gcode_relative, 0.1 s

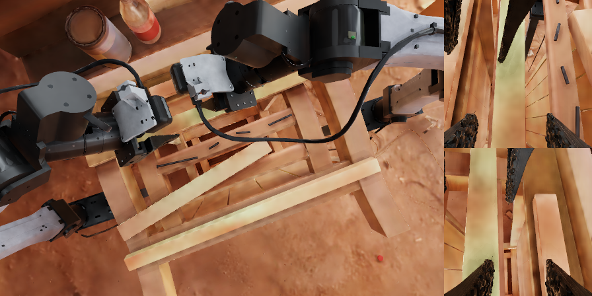R 131 12 310, 10 71 -70, 99 -4 10, 41. L 99 81 315, -2 -73 -68, -100 -4 8, 51. Camera 0 3 811, 6 0 -100, -32 -95 -2

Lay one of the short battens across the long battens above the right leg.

T1 G91 G1 X8.1 Y-0.6 Z-12.2 A-1.2 B0.7 C-0.2 S40.7
T2 G91 G1 X0.0 Y0.0 Z0.0 A0.0 B0.0 C0.0 S52.5
